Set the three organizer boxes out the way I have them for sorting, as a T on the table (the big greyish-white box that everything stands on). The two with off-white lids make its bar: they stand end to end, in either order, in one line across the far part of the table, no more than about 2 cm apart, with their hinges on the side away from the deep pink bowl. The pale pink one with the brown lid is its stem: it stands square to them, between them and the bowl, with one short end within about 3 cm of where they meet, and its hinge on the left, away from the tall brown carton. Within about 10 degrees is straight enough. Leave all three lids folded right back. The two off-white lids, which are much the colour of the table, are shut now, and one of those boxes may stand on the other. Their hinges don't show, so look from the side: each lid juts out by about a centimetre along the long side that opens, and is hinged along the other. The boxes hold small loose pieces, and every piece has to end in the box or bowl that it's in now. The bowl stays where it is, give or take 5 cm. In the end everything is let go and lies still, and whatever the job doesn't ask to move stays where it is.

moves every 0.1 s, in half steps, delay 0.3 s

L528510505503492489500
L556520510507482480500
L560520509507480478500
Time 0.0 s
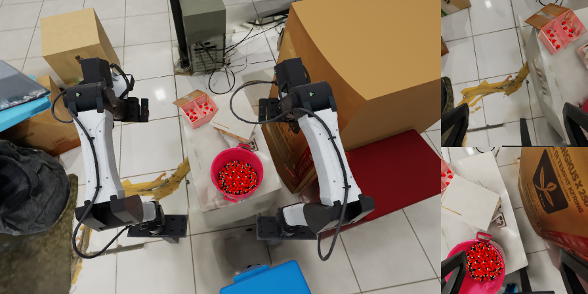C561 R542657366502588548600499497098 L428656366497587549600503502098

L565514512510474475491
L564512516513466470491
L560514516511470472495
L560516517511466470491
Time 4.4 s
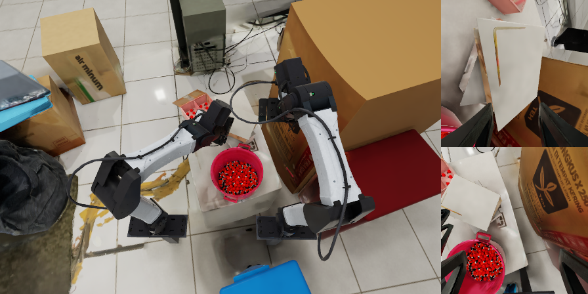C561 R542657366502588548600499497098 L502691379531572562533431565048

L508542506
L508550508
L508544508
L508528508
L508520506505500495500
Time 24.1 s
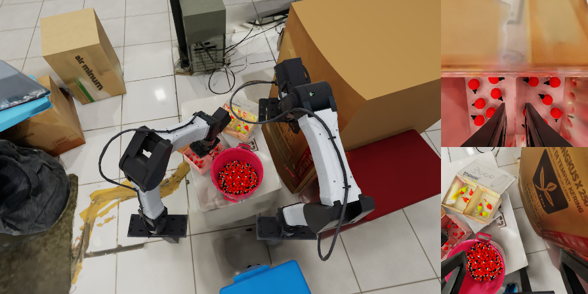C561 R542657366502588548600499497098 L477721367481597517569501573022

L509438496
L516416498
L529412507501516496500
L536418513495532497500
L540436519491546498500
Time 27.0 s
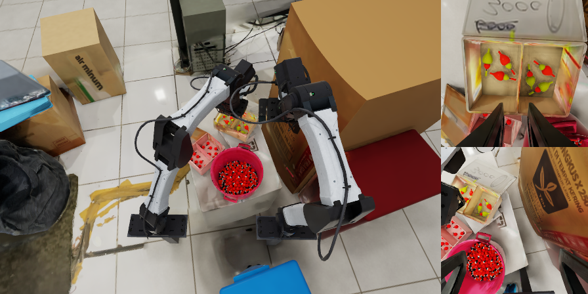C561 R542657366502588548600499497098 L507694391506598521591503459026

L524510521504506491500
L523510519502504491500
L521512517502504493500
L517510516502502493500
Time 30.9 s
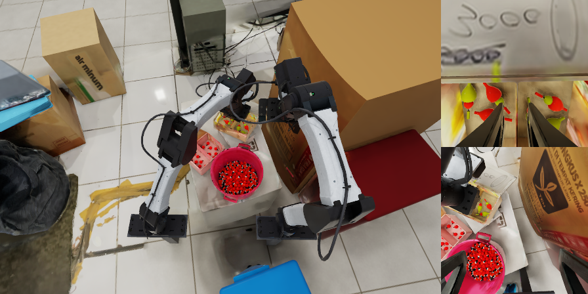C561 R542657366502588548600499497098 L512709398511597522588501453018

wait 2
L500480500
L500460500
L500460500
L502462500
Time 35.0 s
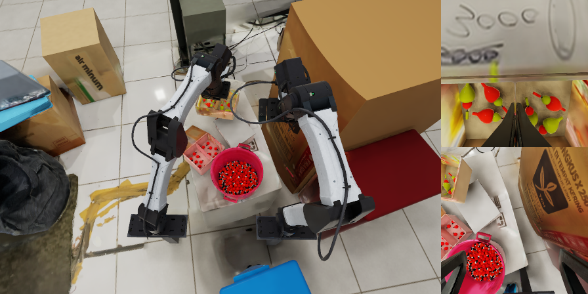C561 R542657366502588548600499497098 L493692410508595529598499478002

L442556538490476501499
L435558546490472501499
L451554533490478501499
L451570535490474501499
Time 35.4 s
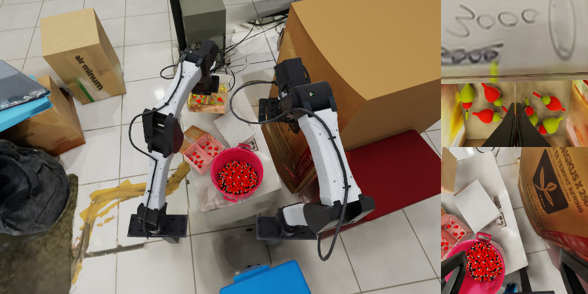C561 R542657366502588548600499497098 L482693417505595530600498491002

L456588530488470503499
L457600534488468503499
L469618531489468505499
L473622522487472505499
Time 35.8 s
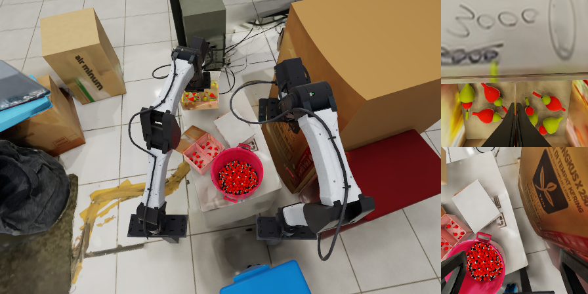C561 R542657366502588548600499497098 L474695422502595530600497503002

L481614515489476505499
L487600514491480504499
L489590513493482504499
L488580509493486504499
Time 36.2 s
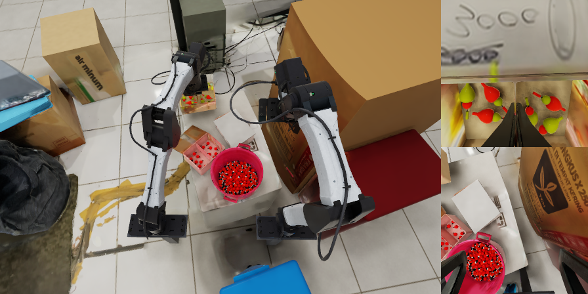C561 R542657366502588548600499497098 L470705425497596528599498517002

L491578504491490504499
L490576502489492505499
L490576501489494505499
L491580498489494505499
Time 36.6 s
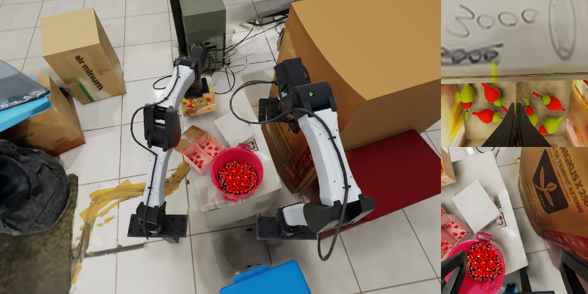C561 R542657366502588548600499497098 L469710427495596528597498524002

L491578496489494505499
L491576496489496505499
L491566498491496504499
L491562496491498504499
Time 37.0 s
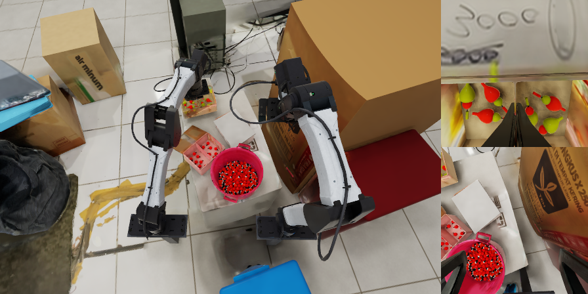C561 R542657366502588548600499497098 L469713427495596527597498526002

L491560496489498505499
L492556494489498505499
L492552494489498505499
L490552494491498504499
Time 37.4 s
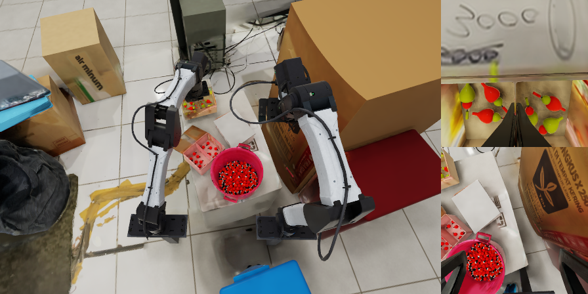C561 R542657366502588548600499497098 L469716427494596527596498527002

L493548496491498504499
L495532495493498504499
L496514499
hold
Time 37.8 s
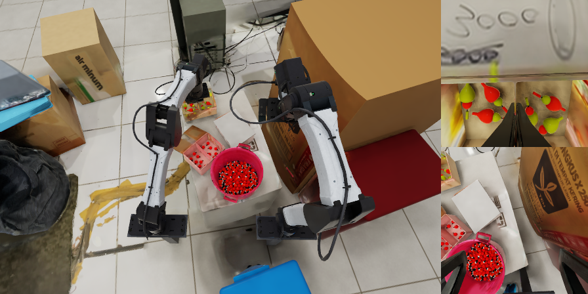C561 R542657366502588548600499497098 L469719427493597525596500527002

hold
hold
hold
hold
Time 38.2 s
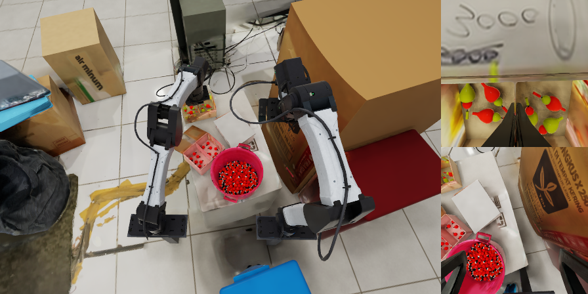C561 R542657366502588548600499497098 L468722427492597523596501527002

hold
L498500499500500500521
L498500499500500500521
L500500498500500500515
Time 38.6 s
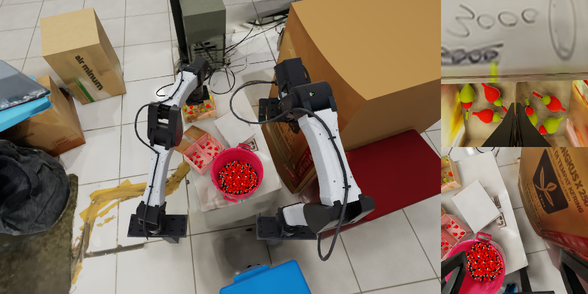C561 R542657366502588548600499497098 L468722427492597523596502527002

hold
L505500497
L505500497
L507480494
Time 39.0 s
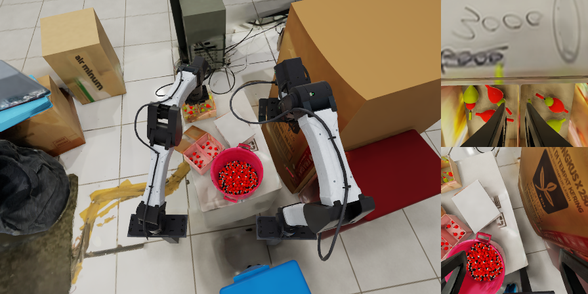C561 R542657366502588548600499497098 L467722427491597523596502528022

L506460490
L507436488
L507412488
L526410464501498481508
L542422438495494466508
L559438417492492453516
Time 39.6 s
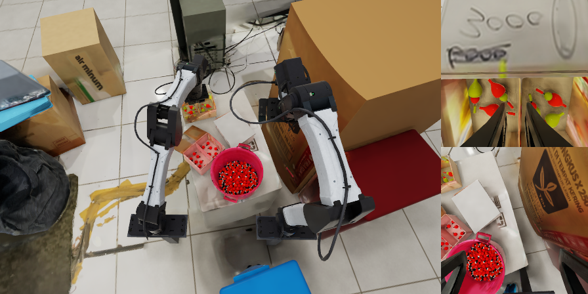C561 R542657366502588548600499497098 L467718427491597523596502528022

L573436421496490443512
L564446451501492454507
L570458457502492452512
L575468454499492449512
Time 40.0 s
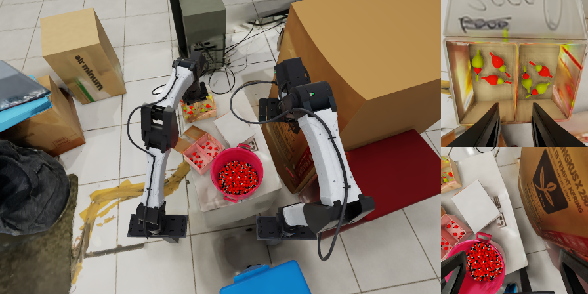C561 R542657366502588548600499497098 L470711418502598518594492533037

L579476436494494446518
L579466447499494447512
L574460460502494450506
L559460479505498464500
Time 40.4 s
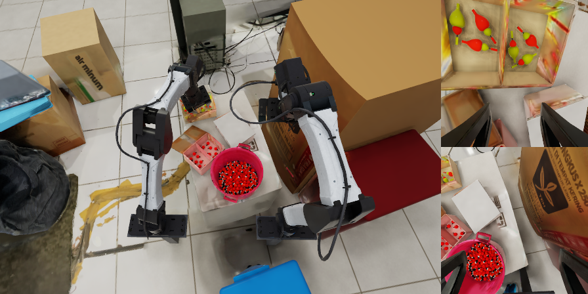C561 R542657366502588548600499497098 L476709408520597515588476540054

L552466485504498468500
L545470484503500472500
L543474476501500473500
L540470479502502475500
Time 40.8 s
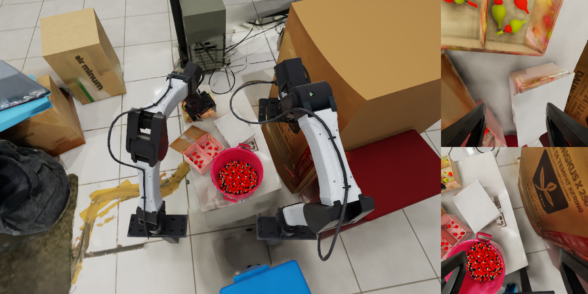C561 R542657366502588548600499497098 L483708402536592513581462545063

L539468482504502476500
L537468484505502478500
L536470480503502479500
L536470480503502479500
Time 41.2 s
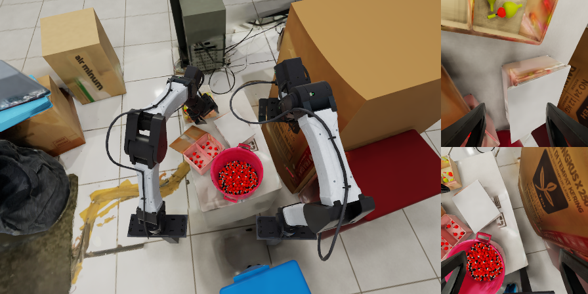C561 R542657366502588548600499497098 L487709399543589512576456548063

L531470486504504483500
L526468489505504486500
L523468494505504488500
L521468493506506490500
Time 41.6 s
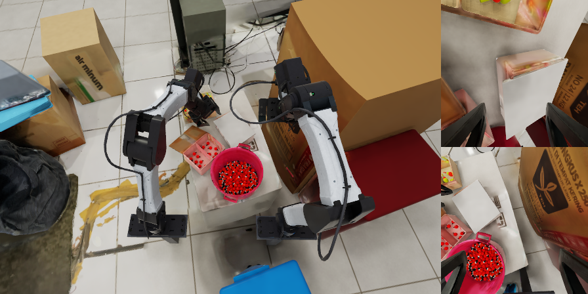C561 R542657366502588548600499497098 L489709397548587512573453550063

L519470493506506490500
L519470493506506490500
L517474494506504492500
L511482495505504495500
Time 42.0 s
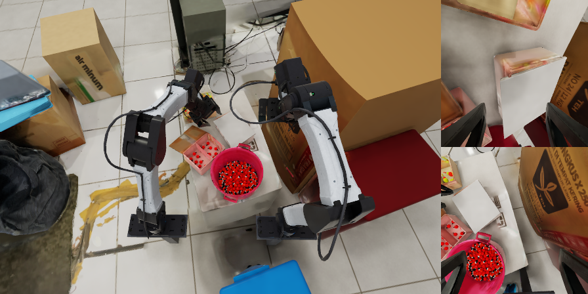C561 R542657366502588548600499497098 L490708397550586512572452550063

L503494497
L500504500
L498506500
L496508501
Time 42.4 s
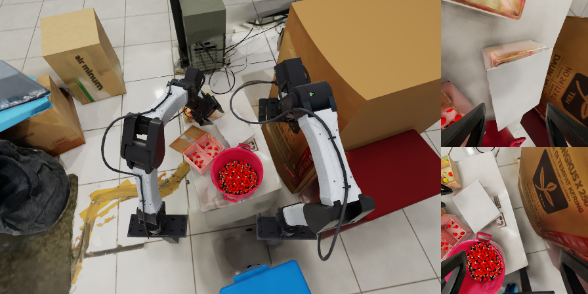C561 R542657366502588548600499497098 L492704396553583514571447547063

L498508500
L496506501
L498506500
L498504500
L499504502
L499504502
L498504500
L498504500
L498504500
L498504500
L498504500
L500504500
L500504500
hold
L505528505
L511548510498504500500
L511556510
L510552508
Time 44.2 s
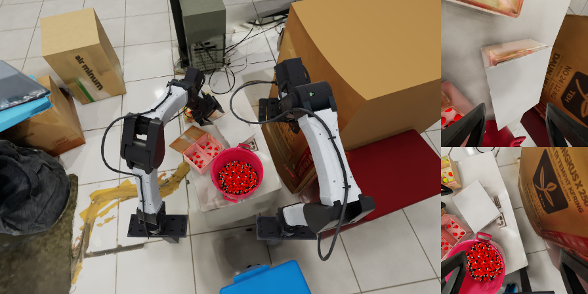C561 R542657366502588548600499497098 L492704396554583513571447546063

L509538504
L509528504
L509520504
L514514507
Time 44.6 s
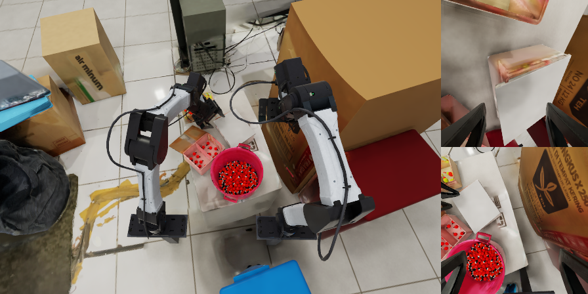C561 R542657366502588548600499497098 L493713397553584511572449547063

L519506510
L523502510
L526496512
L527490518
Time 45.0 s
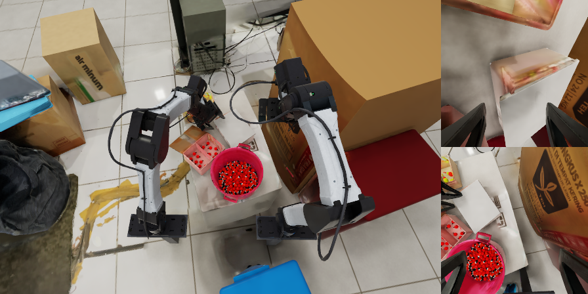C561 R542657366502588548600499497098 L493716398553584512572448547063

L523486519
L517486516
L512490513
L509490510
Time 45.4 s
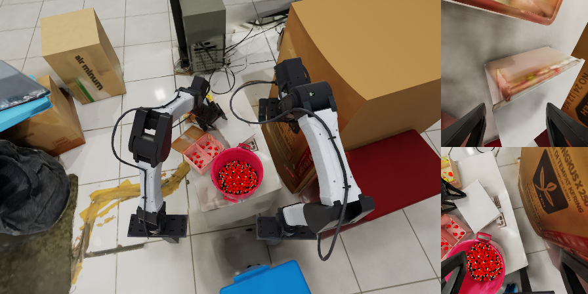C561 R542657366502588548600499497098 L496718398553584510573448545063

L509490510
L509490510
L509488510
L508490508
L505494505
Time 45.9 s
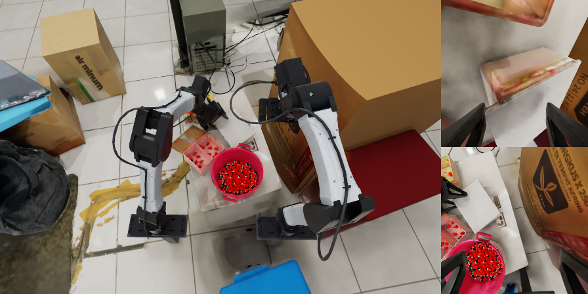C561 R542657366502588548600499497098 L496717399553584510573448545063

hold
hold
hold
hold
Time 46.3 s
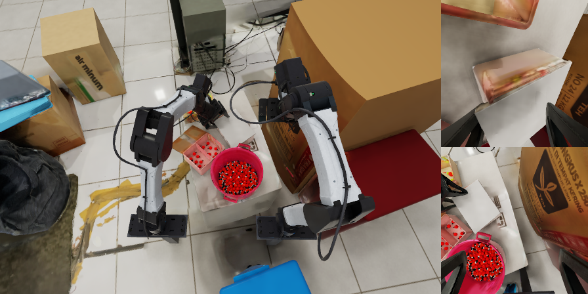C561 R542657366502588548600499497098 L497716400554584512572447545063

hold
L502492501
L503484503
L505468503
L506458500
L515444500500502498500
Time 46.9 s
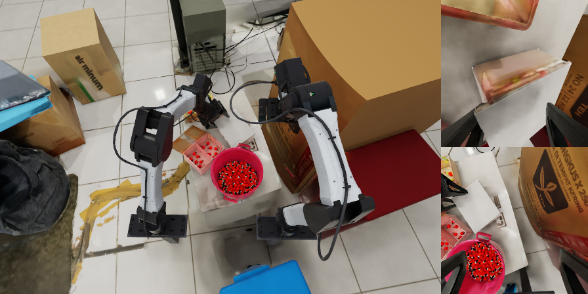C561 R542657366502588548600499497098 L498716400554583512572447546063

L521434503
L530428505500500494500
L537426507501500489500
L527450499498500490500
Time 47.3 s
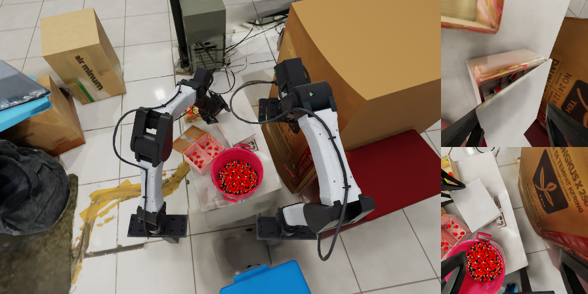C561 R542657366502588548600499497098 L499708403554583514571446544063

L534454506497500488500
L544454511498502484500
L539466508497502486500
L551468512500502484493
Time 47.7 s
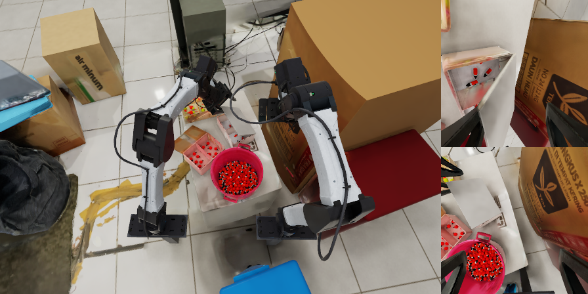C561 R542657366502588548600499497098 L504697406558580518569441541063

L558470518501502481493
L574478530505502478492
L583486541508502475495
L583504543509502479495
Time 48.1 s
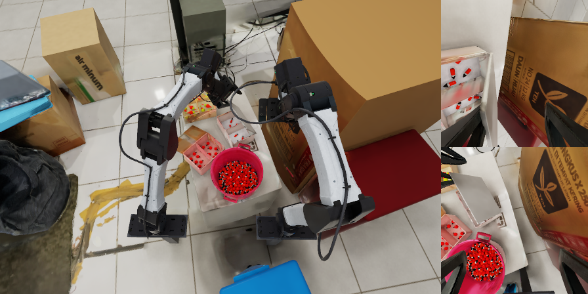C561 R542657366502588548600499497098 L511691410562576520565436540059

L582516545508502482500
L574518545506502484500
L521502517507500494500
L469486492509498502500
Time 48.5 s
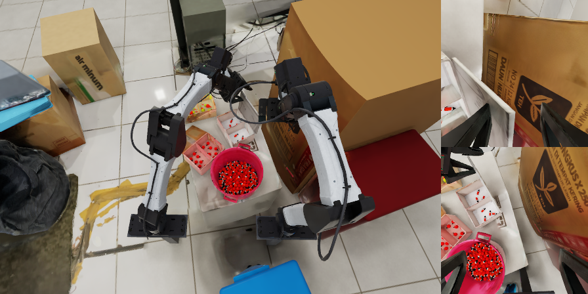C561 R542657366502588548600499497098 L523691416568570522560430538051

L430470470511496510500
L440452474514496507500
L430430485520496507500
L423434483521498509500
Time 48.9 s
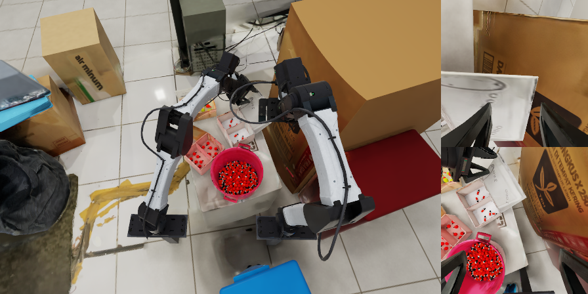C561 R542657366502588548600499497098 L527699417568570520560430539051

L410450470516498512500
L423462472511498512500
R488516509499510502495 L422466469510498514500
R474534521497520503495 L420468463510500514500
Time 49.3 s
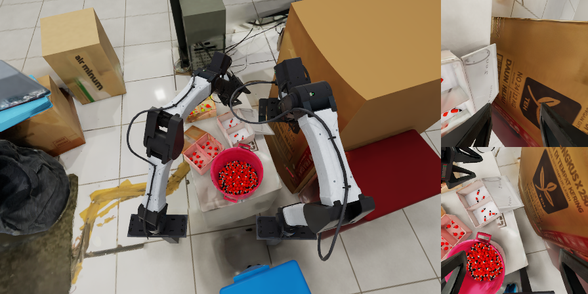C561 R542657366502588548600499497098 L518693413565572525562431538051

R467550531495528505500 L407470454508498516500
R473544530497526503500 L422470462508498514500
R476542533499532504486 L421466465510500514500
R474540534501534504486 L420472461508500516500
